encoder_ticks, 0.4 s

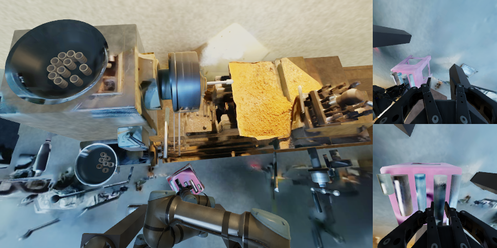R joints -8 -203 -102 48 84 -130, 199 -11 301, 11 21 -97, -54 84 12, 30. L joints -195 -191 -126 43 109 42, -101 113 422, 31 -2 -95, -50 85 -18, 54. Camera 343 -60 1646, 27 2 -96, 1 -100 -1
1963,-267,887,2598,3002,566,30,-167,-121,609,2540,3291,2530,54

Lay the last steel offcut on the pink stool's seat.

1961,-271,891,2598,3003,559,45,-167,-121,609,2540,3291,2530,54
